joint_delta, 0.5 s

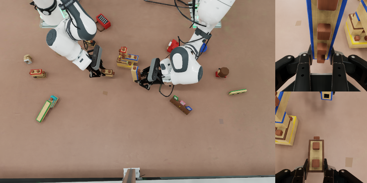R joints 29 15 8 -134 58 159 -101, 443 -158 91, 5 48 -87, 99 -11 -1, 32. L joints -23 35 -10 -107 -74 132 131, 490 37 100, -19 -79 -59, -97 24 -1, 32. Camera 885 16 1050, -32 2 -95, 1 100 2

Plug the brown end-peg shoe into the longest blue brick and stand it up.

R527612502604500548560468 L518602473572429492561468
